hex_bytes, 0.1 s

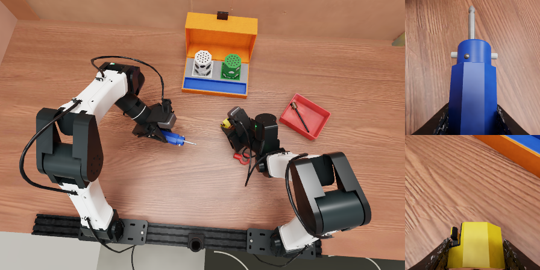R 95 791 297, -55 57 61, 75 0 66, 41. L -106 721 237, 60 69 -40, -31 -26 -92, 32. Camera 814, 1 95 32, 100 -1 0

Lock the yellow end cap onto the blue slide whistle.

800800800800800800A40800800800800800800FFF
